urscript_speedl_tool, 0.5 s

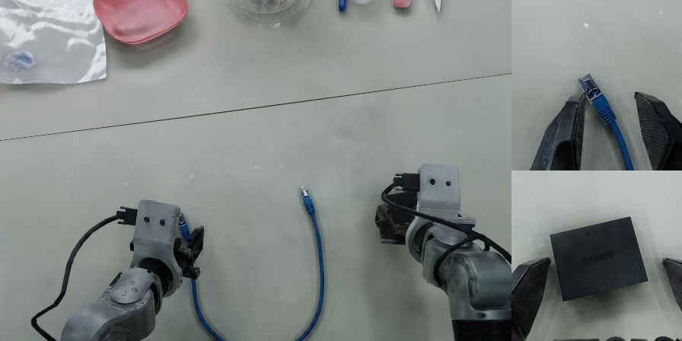R 219 733 278, 4 78 62, 100 1 -7, 84. L -97 723 250, 25 61 75, 97 -13 -21, 36. Camera 746, 0 91 42, 100 0 0

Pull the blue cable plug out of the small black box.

speedl(in_tool([0.027, 0.000, -0.096, 0.00, 0.35, -0.01]), a=5) # right
rq_move(0) # right
speedl(in_tool([0.033, 0.004, -0.090, 0.00, 0.34, 0.00]), a=5) # left
rq_move(147) # left
